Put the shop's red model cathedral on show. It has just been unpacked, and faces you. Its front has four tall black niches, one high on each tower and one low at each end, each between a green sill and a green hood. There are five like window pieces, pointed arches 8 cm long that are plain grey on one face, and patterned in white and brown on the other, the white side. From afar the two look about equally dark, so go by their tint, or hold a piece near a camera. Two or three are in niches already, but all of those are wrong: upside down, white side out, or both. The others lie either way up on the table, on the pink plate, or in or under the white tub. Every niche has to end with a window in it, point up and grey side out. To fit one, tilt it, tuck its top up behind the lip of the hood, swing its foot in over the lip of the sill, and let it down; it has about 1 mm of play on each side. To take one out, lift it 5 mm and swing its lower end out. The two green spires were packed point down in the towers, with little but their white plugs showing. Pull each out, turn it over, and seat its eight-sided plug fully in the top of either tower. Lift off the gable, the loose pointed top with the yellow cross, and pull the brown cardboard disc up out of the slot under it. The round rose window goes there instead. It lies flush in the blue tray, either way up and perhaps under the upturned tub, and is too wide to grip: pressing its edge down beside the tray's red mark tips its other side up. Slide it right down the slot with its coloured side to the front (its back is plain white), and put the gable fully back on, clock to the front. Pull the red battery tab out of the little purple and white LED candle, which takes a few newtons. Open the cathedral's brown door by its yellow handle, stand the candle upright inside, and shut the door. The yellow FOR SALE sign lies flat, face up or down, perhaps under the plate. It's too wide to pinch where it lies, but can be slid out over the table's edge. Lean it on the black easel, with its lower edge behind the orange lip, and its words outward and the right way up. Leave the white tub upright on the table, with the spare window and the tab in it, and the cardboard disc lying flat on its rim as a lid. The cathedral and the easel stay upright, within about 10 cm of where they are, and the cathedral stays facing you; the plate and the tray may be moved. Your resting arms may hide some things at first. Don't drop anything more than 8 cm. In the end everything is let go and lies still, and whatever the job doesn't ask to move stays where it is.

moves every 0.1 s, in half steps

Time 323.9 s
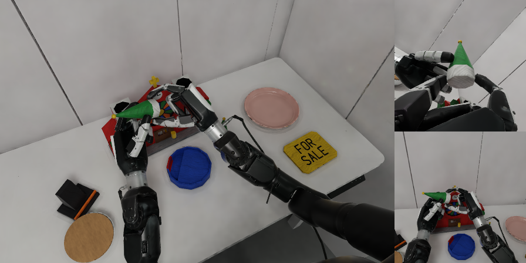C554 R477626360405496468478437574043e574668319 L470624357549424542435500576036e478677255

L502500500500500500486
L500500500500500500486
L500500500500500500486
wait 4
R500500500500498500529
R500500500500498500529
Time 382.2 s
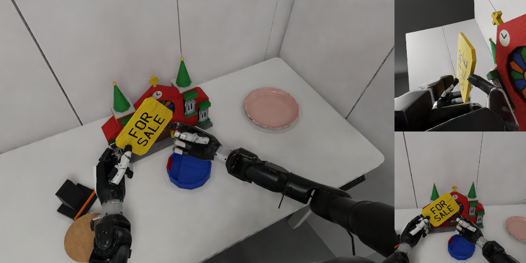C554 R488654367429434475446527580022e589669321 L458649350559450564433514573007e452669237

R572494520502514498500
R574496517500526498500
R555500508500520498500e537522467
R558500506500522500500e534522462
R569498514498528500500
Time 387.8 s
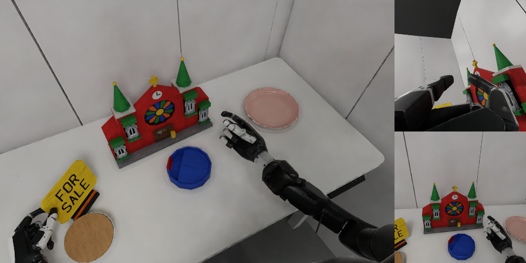C554 R522650374425435508488527596022e606678303 L412670315539500592409516539007e437653205

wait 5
L493508503500498498498
L489514507500496498498
L489520507499496496498
L493522505
L495522503497500493498
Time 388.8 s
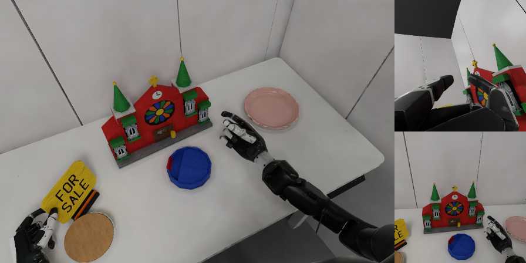C554 R522650374425435508488527596022e606678303 L410673316538499593409518537007e437654206

L495524503495500491498
L490518503492500485498
L484512502491500480498
L486502502493500489523
L490498501498498500523
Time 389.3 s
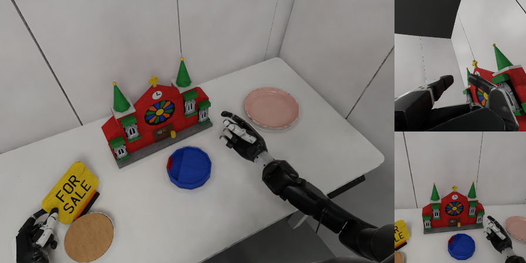C554 R522650374425435508488527596022e606678303 L409676317538499592412529537013e436653207

L484494471500498502513e485472476
L479496447498500500505e484462455
L475498446
L476484430
L480462412
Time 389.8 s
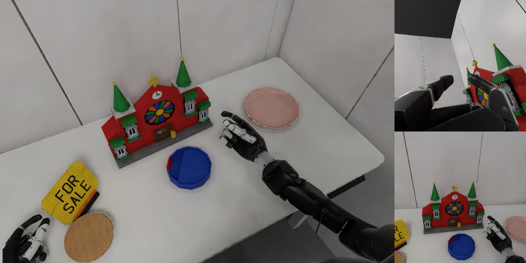C554 R522650374425435508488527596022e606678303 L405674310538498592412530537018e434648201

L482470431
L485494462495498503500
L498506488
L503508494
L503506494
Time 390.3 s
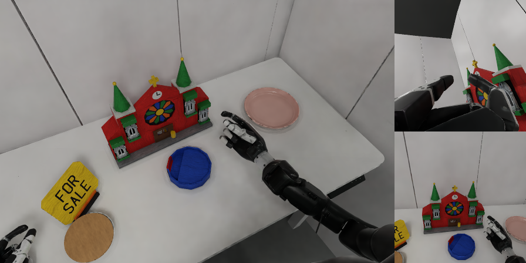C554 R522650374425435508488527596022e606678303 L402669301537499593411528536018e433642194

L503506496
L500504498
hold
hold
hold
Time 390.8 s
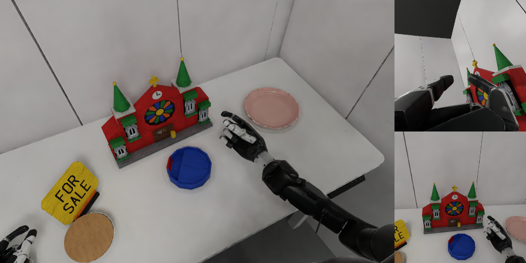C554 R522650374425435508488527596022e606678303 L403669301537499593411528536018e433642193

hold
hold
hold
hold
hold
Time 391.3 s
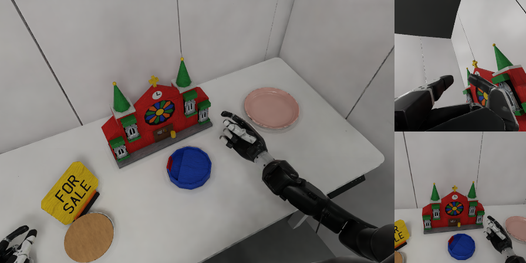C554 R522650374425435508488527596022e606678303 L403669301537499593411528536018e433642193

hold
hold
hold
hold
hold
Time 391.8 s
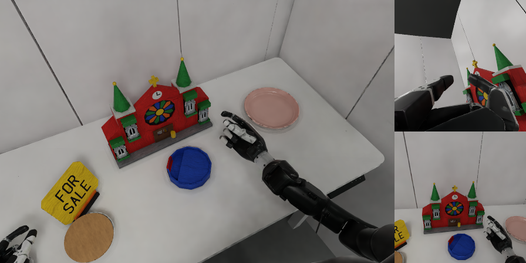C554 R522650374425435508488527596022e606678303 L403669301537499593411528536018e433642193

done
